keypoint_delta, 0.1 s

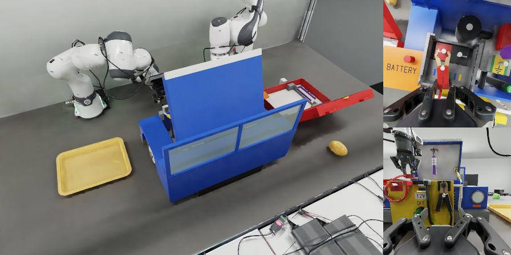R -124 956 1130, 42 -2 -91, -91 0 -42, 84. L 142 827 1061, 9 99 -10, -79 1 -62, 31. Camera 1077, 0 71 70, 100 0 0

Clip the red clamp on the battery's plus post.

R496501500505503501497503498 L509496488512502529463503493
